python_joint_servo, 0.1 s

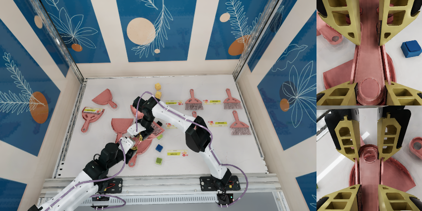R joints 51 131 121 -76 -36 -83, 216 111 115, -43 41 -81, 70 71 0, 17. L joints -38 27 8 -13 5 4, 182 143 83, 62 -59 -51, -69 -72 0, 23. Camera -140 6 974, 55 0 -84, -2 -100 -1
right.servo_j([0.886, 2.283, 2.105, -1.326, -0.628, -1.455])
right.gripper.move(0.017)
left.servo_j([-0.664, 0.465, 0.144, -0.219, 0.086, 0.069])
left.gripper.move(0.023)

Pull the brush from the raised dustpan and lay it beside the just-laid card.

right.servo_j([0.831, 2.232, 2.127, -1.381, -0.655, -1.452])
right.gripper.move(0.000)
left.servo_j([-0.667, 0.455, 0.144, -0.272, 0.084, 0.067])
left.gripper.move(0.000)
